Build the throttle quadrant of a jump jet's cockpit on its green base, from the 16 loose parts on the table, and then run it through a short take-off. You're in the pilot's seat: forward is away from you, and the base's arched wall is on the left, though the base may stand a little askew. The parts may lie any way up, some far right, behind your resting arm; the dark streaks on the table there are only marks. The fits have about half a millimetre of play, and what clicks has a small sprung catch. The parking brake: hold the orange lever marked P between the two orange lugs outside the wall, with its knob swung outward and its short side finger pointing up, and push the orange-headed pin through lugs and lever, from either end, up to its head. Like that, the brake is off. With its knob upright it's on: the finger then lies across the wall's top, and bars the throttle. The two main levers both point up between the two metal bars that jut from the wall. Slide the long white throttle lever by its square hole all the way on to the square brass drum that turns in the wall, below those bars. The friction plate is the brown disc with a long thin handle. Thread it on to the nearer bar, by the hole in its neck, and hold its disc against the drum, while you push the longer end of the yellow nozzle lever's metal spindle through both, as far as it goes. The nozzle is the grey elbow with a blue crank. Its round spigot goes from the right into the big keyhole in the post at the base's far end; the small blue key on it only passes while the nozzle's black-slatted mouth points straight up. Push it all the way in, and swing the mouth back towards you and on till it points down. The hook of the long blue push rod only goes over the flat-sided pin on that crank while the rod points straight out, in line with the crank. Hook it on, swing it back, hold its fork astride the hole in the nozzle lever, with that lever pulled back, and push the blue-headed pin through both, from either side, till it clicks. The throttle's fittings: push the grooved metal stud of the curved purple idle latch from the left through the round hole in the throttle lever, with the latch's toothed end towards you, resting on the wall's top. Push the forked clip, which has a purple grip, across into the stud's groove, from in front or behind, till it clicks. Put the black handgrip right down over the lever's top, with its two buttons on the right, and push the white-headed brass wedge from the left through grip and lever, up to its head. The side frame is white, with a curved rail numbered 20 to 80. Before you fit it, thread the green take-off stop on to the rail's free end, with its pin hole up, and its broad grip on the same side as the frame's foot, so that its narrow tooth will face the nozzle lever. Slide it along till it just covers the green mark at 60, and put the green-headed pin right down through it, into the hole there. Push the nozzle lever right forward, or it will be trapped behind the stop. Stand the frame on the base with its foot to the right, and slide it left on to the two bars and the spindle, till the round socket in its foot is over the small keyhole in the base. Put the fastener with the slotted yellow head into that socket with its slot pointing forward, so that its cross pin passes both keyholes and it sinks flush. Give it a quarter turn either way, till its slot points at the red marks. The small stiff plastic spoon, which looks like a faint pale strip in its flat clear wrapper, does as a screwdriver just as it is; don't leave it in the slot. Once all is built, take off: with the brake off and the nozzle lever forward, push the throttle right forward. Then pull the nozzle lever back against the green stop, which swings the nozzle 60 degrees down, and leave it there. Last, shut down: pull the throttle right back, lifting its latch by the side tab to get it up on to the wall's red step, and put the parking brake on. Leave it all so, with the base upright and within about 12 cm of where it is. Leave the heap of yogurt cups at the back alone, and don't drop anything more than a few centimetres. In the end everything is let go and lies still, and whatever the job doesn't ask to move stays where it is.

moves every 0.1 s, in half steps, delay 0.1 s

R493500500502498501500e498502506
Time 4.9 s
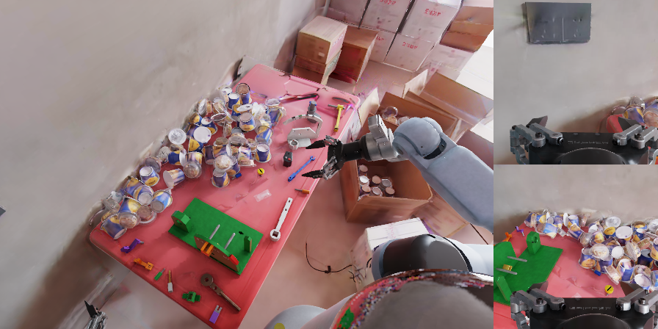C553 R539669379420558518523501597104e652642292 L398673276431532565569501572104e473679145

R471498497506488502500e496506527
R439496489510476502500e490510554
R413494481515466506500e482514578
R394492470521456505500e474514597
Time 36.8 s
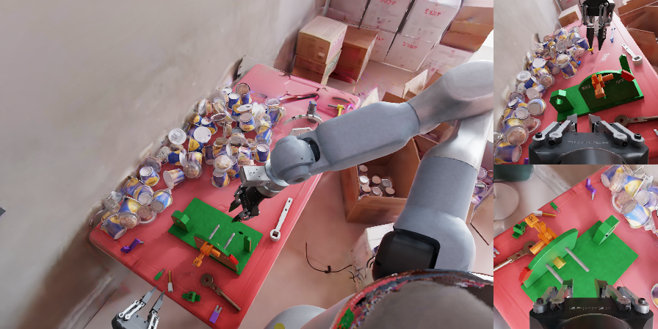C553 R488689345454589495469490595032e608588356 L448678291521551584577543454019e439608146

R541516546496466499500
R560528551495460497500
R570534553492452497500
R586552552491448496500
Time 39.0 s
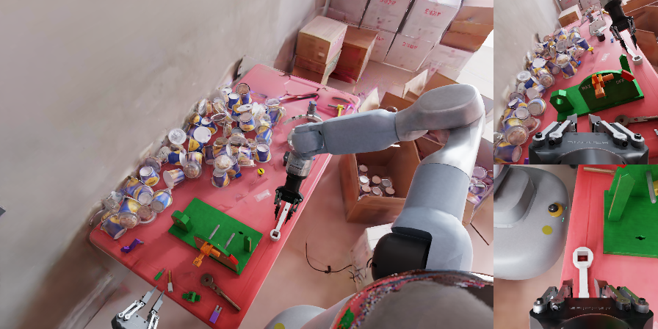C553 R527723354479585452409501542032e612606359 L448678291521551584577543454019e439608146

R498508496
R498506496e515528496
R498506496e516530494
R495506494
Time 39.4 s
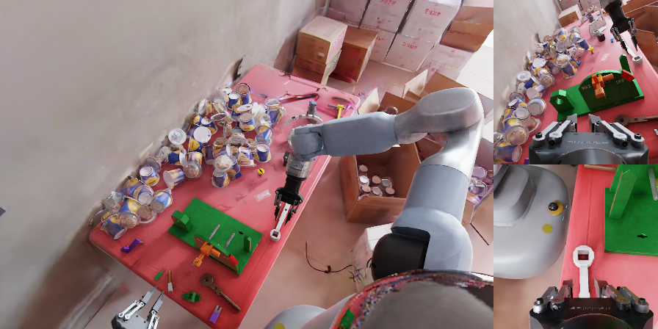C553 R526724353479585452409501542032e613608359 L448678291521551584577543454019e439608146

R498506496
R501504496
R498504496
R496506495
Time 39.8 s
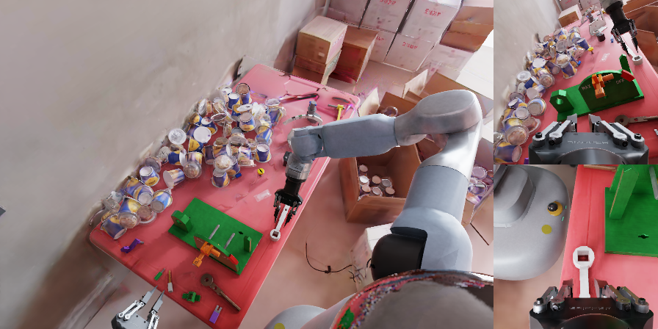C553 R526725353479585453409501543032e613609359 L448678291521551584577543454019e439608146

R497506493
R498504496
R498504496
R496506495500498500500
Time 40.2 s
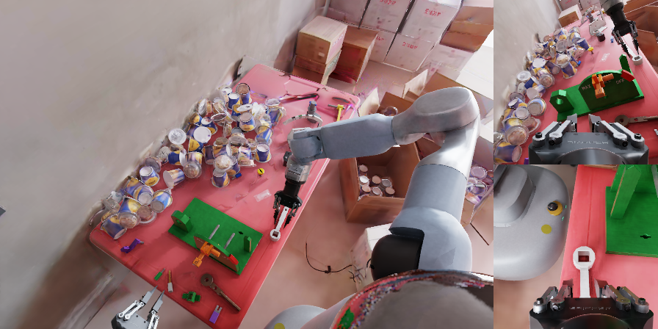C553 R526727352479585453409501542032e611608360 L448678291521551584577543454019e439608146

R496506495
R498502499500498500468e499504502
R498500499500500500468e506508499
R499500502500500500479
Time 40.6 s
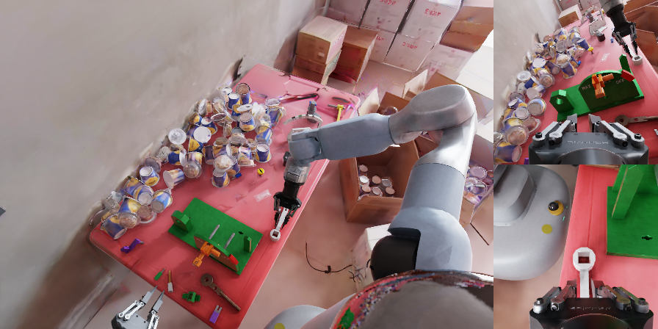C553 R525727351479585452409501541012e610607361 L448678291521551584577543454019e439608146

R500500500500500500489
R500500500500500500489
R500500500500500500489
R500496500
R500492500
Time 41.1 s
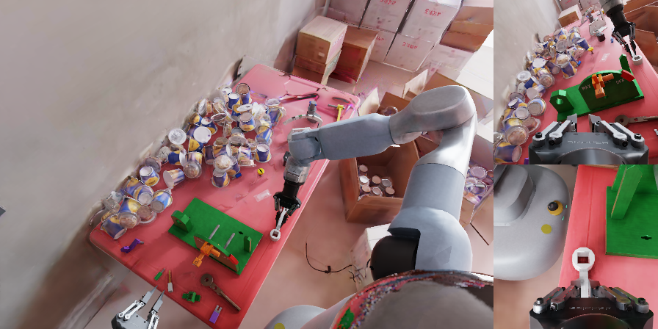C553 R526727352480586452409501541012e610608361 L448678291521551584577543454019e439608146

R498490499
R498490499
R498490499
R498490499
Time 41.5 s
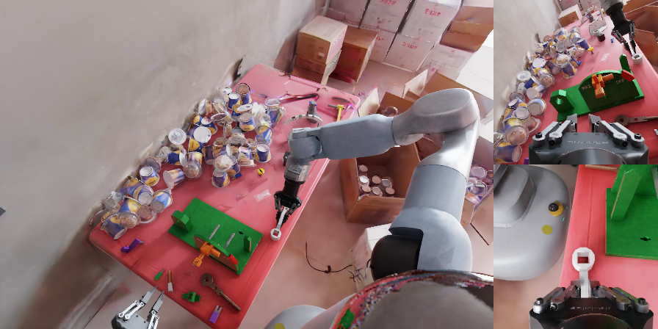C553 R526726352480586452409501542012e612609359 L448678291521551584577543454019e439608146

R498488499
R498490499
R497494501
hold
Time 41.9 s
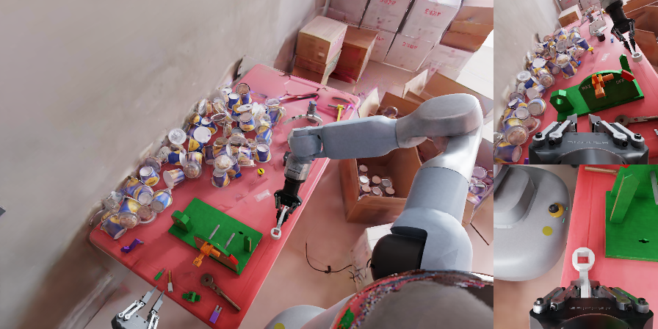C553 R526724352479586452409501542012e616613358 L448678291521551584577543454019e439608146

hold
hold
R502488504506500502490
R505476511510500502490
R484452509517500514490e560602437
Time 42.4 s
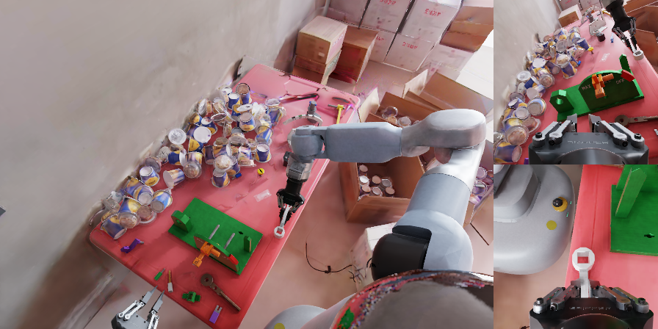C553 R528723352480587455409501542012e622624352 L448678291521551584577543454019e439608146

R495438521530496513490
R501426516544492518490
R497414518558488525490e565550406
R492414512562482531490e565528399
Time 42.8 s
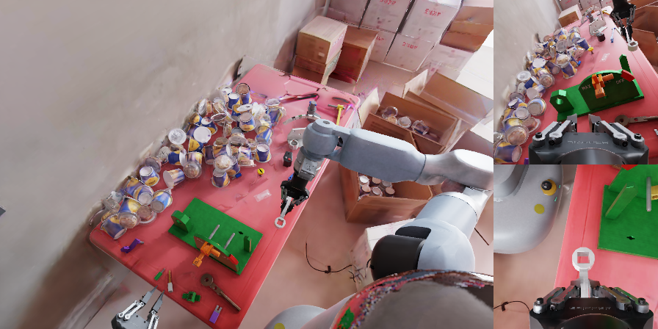C553 R527708359470594483409477534012e634642334 L448678291521551584577543454019e439608146

R495426507562478531490
R492436502559474534490
R487442498557470534490e543534357
R488454496547472530490e533516372
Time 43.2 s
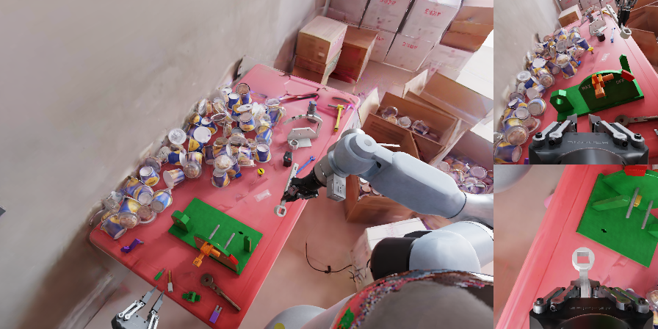C553 R525694362447583517415447499012e644652310 L448678291521551584577543454019e439608146

R495466494538474526490
R495476497527480521490
R492482497519484515490e506500446
R490484498517484514490e511484464
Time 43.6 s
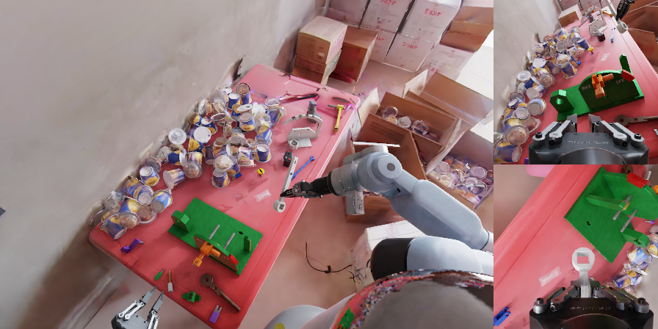C553 R523687362432569525427437473012e647656290 L448678291521551584577543454019e439608146

R498490496516484511490
R498490499517484514490
R497490498516482516490e523448482
R497494498517480514490e518456488
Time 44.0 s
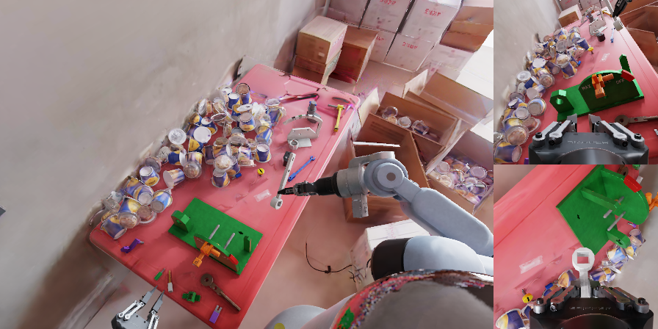C553 R522684361421557524439435455012e649652284 L448678291521551584577543454019e439608146

R496492499519478515490
R494488498519474518490
R493486503521474519490e511468520
R491486503522470520490e520442548
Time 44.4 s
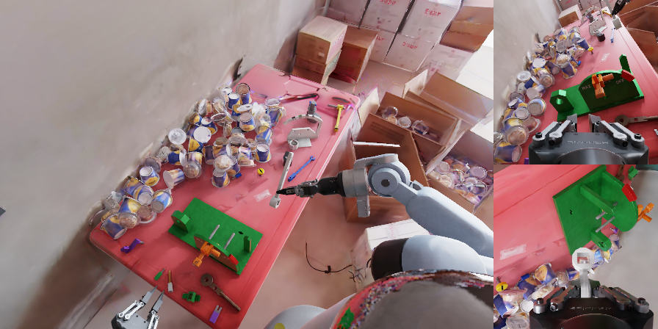C553 R520679361411542517458437435012e650648285 L448678291521551584577543454019e439608146

R492496494524464519490
R490492498527458521490
R486488500532452524490e491478604
R482488502535446524490e482476628
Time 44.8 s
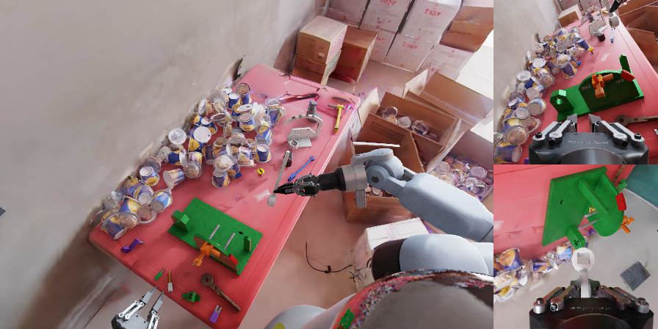C553 R517675358403524494493450414012e650642300 L448678291521551584577543454019e439608146

R482496497535442520490
R476494500535442517490
R473494501536442515490
R469498496536440511490e422436648
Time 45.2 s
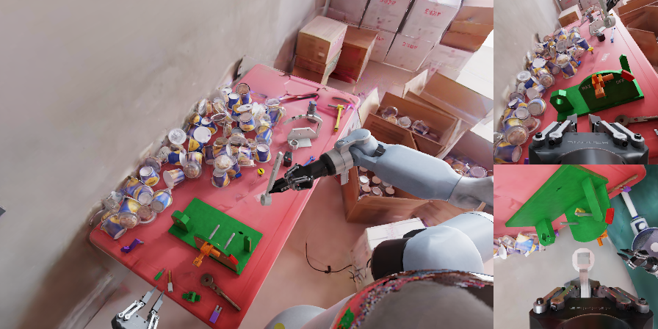C553 R512674354411517457539476411012e640635328 L448678291521551584577543454019e439608146

R466502493538440505490e407408645
R462506488537444496490
R461510485535450492490
R459514482532456488490
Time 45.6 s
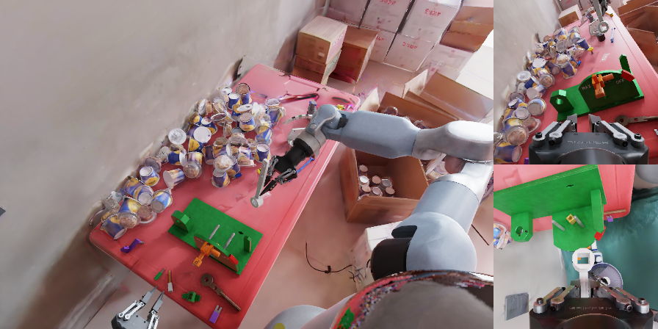C553 R505675351435532431572498431012e622620352 L448678291521551584577543454019e439608146

R458518480530462484490
R452522474521472488490
R448528469514482490490
R438548457506492495490
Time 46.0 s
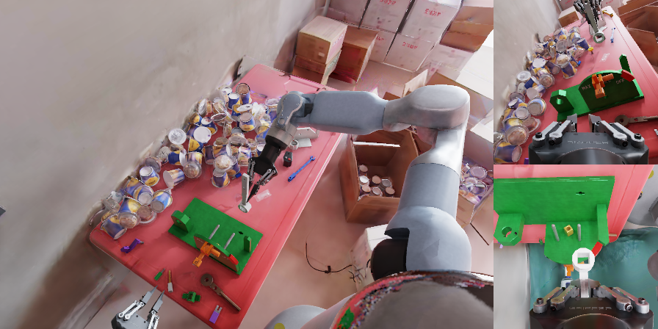C553 R495679346453549426585501447012e603608364 L448678291521551584577543454019e439608146

R427562444
R437568440e427504525
R447566446e435516520
R466560464
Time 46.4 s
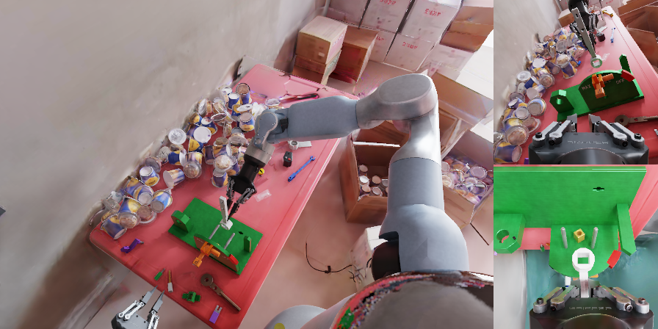C553 R481692336454550427585502448012e589606369 L448678291521551584577543454019e439608146

R485554480
R496554495
R499556497
R503552499
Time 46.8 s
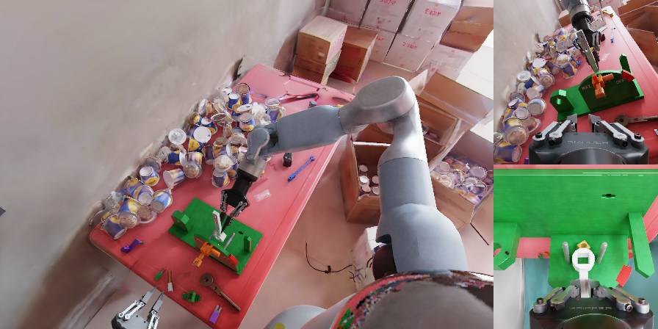C553 R479702334454550426586502448012e582609371 L448678291521551584577543454019e439608146

R503546499e491532503
R502526501e501526503
R500508500
hold
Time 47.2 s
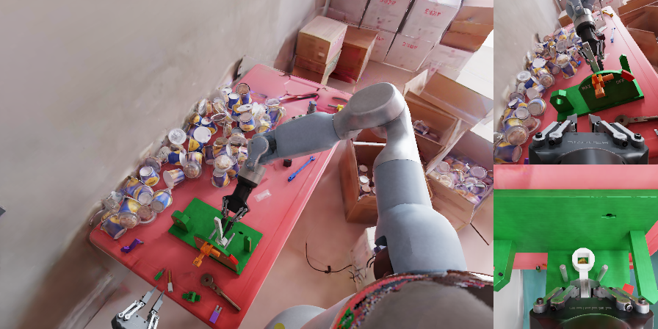C553 R479708334455550426586501448012e580612371 L448678291521551584577543454019e439608146

hold
hold
R498502496498498499490
R496502492496498499490
R495500494
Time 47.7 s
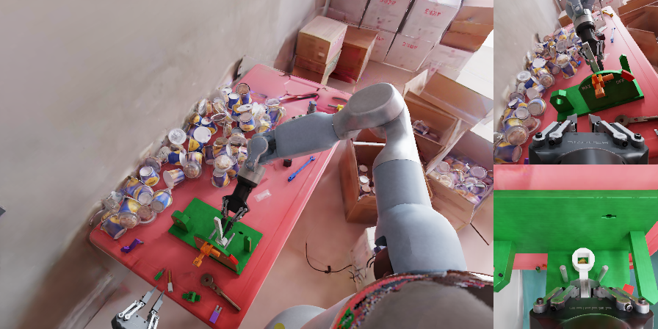C553 R479708333455549425586500449012e579613371 L448678291521551584577543454019e439608146

hold
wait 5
R498498496
R497498493
R496498492
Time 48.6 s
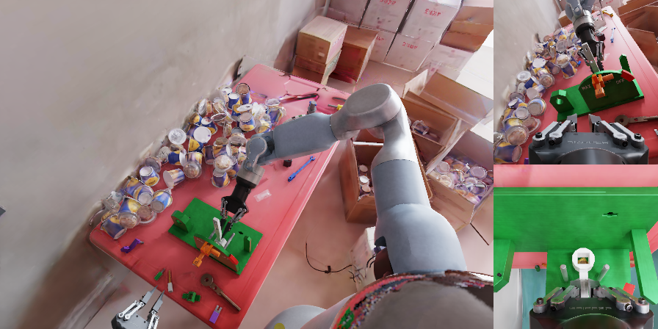C553 R479708332456549425586500449012e578613371 L448678291521551584577543454019e439608146

R494498491
R492496490
R492496487e507512500
R500500500
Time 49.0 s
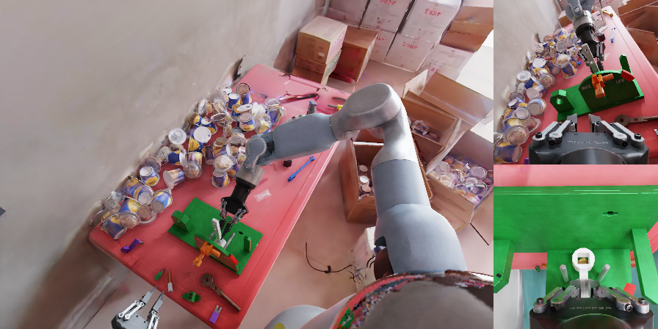C553 R478709332456550425586500449012e578613371 L448678291521551584577543454019e439608146

R500500500500500500490
hold
hold
hold
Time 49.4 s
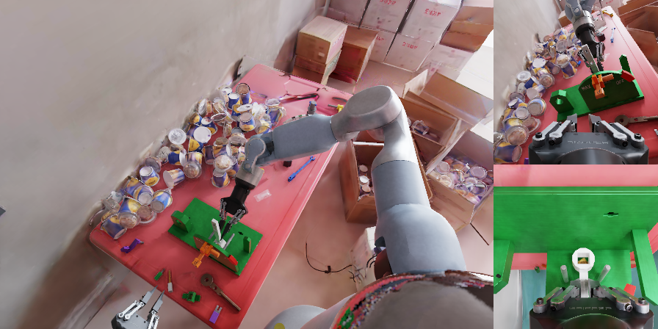C553 R478709332456550425586499449012e579614371 L448678291521551584577543454019e439608146

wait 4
R502496501
R502494501498500503490
hold
R502502501
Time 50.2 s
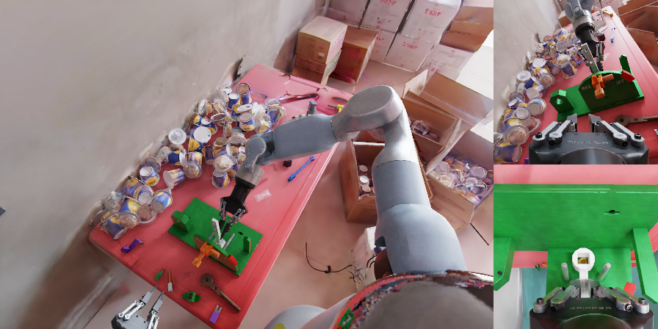C553 R478708332455549425586501449012e580615371 L448678291521551584577543454019e439608146

R501502498
hold
R501500498e511512498
R501498498e513514499
hold
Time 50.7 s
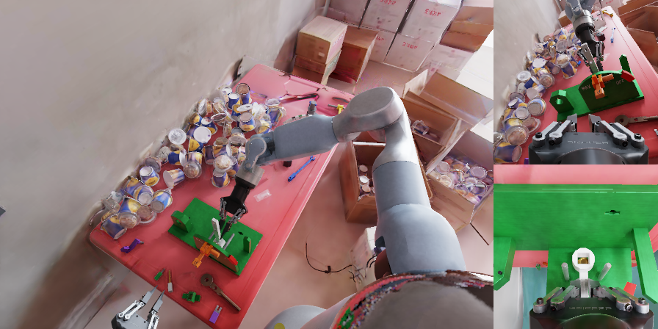C553 R478708332455549425586501449012e580616371 L448678291521551584577543454019e439608146

R499500497
hold
R499502497
R501504496
R501504496
R500500493
R498498492
R496498488
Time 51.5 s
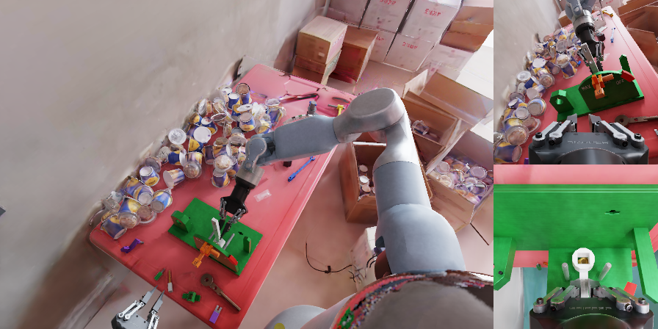C553 R478708332455549425586500448012e581617371 L448678291521551584577543454019e439608146

R495498487e504512501
R495498487e506512499
R494498484
R495498482
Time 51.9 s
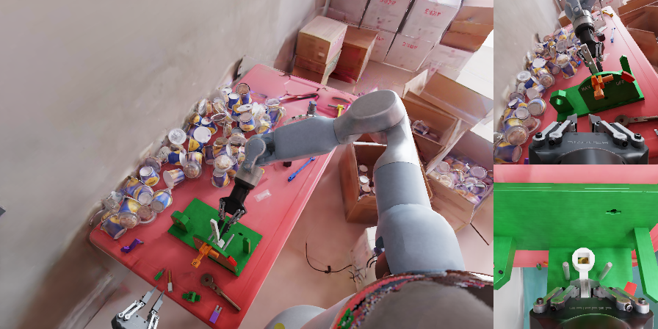C553 R477708331455549426586501448012e582618371 L448678291521551584577543454019e439608146

R500500500500500500490
R500500500
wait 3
R501502498497502501490
R503504499
R504504498496502502490
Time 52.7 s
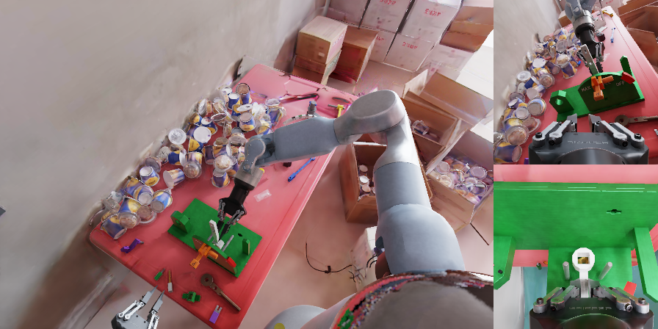C553 R477708331454548426585501448012e582618371 L448678291521551584577543454019e439608146

R504504498
R505504496
R505504496
R503502495
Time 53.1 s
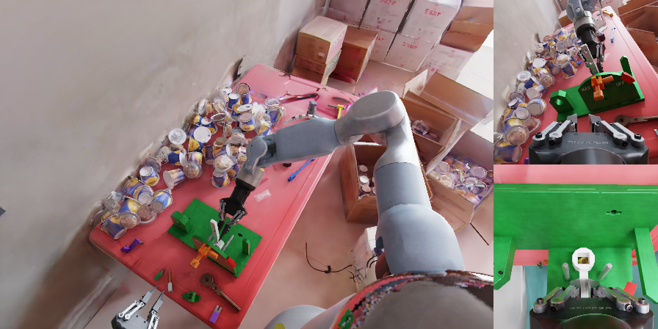C553 R477708331453547426585501447012e583619371 L448678291521551584577543454019e439608146

R503500495
R503500495
R503500495e508510498
R501500496e506510499
R498500496
hold
R498502496
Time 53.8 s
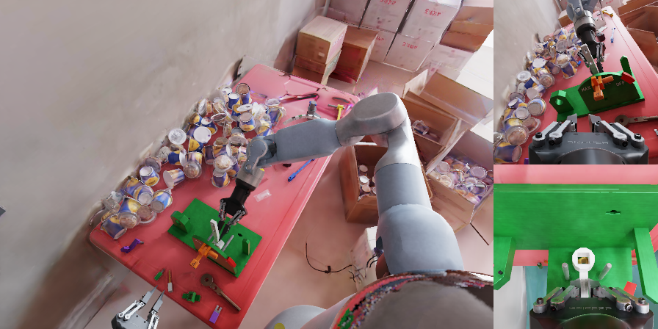C553 R477708331453547425585501447012e583619371 L448678291521551584577543454019e439608146

R499502494
R499504494
R500502493
R500500500
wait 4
R504502498
R505502496
R505502496
R508502496
R506502495
R505500496
R504500498
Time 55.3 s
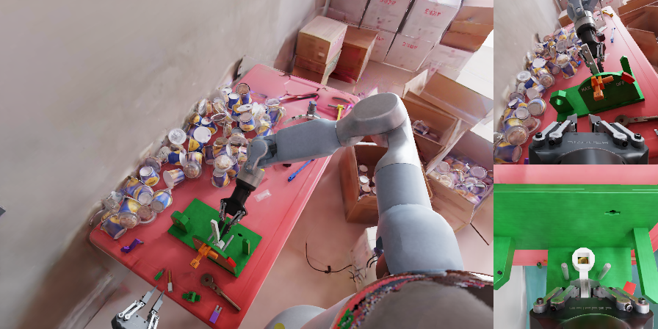C553 R477708331453547425585501447012e584620371 L448678291521551584577543454019e439608146

R502498497
hold
R499500497
hold
R498500499e504510498
R498502499e504510498
R498502499
R499504497
R501504496
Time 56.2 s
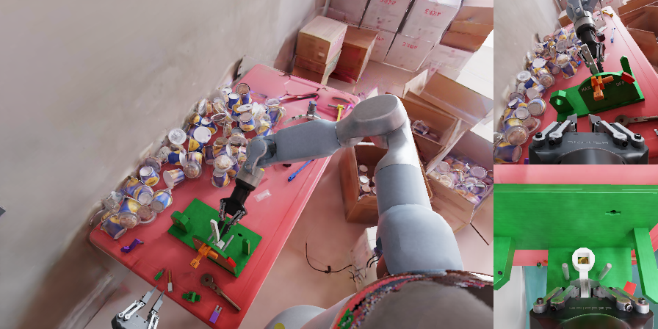C553 R477708331453547425585501447012e584621371 L448678291521551584577543454019e439608146

R502504494
R500500500
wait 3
R503502499
R504502498
R504500498
R505500496
R504500498
R502498497
R501498498
hold
R500500500
R498500499
R498502499
